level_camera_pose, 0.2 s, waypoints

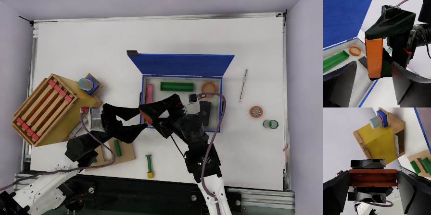R -129 660 16, -71 43 56, 15 87 -48, 79. L -158 657 5, 84 -16 51, 37 -52 -77, 59. Camera 896, -13 99 5, 99 13 0
R468665254429543556515587452079 L460664251584484551537448423059

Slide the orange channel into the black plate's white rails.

R468665254429543556515587452038 L461663252584482552537449422058
